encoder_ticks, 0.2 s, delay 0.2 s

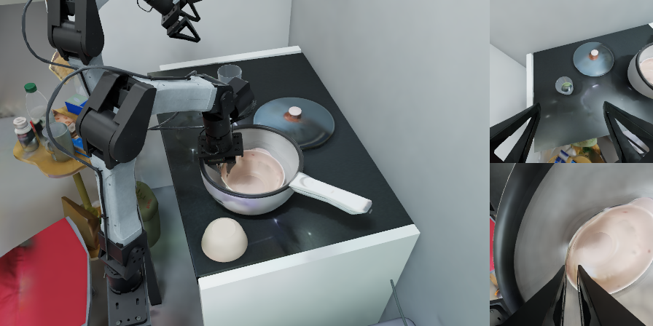R joints 39 98 70 -55 -1 -41, 255 22 87, 8 10 -99, 98 -18 6, 18. L joints 56 81 81 -64 38 59, 261 390 267, 70 -5 -71, -18 -98 -10, 94. Camera 118 -722 852, 18 69 -70, 97 -24 1
2489,3161,2842,1425,2032,1583,18,2683,2964,2974,1316,2477,2719,94

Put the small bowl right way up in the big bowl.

2456,3017,2904,1287,2012,1609,36,2683,2964,2974,1316,2477,2719,95
